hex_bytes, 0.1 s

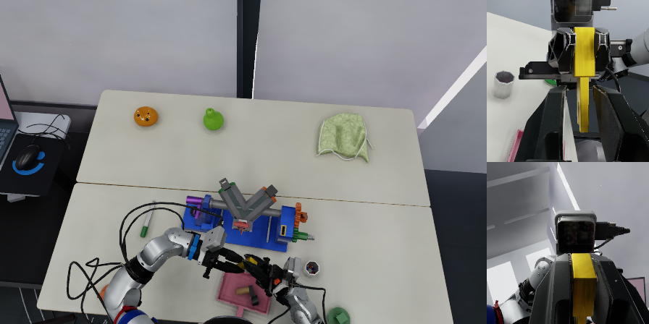R 11 843 187, -69 -60 39, 19 37 91, 12. L -2 872 179, 93 19 -30, -21 -36 -91, 19. Camera 1109, 0 88 47, 100 0 0

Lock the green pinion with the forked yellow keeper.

800800800800800800FFF800800800800800800C3E
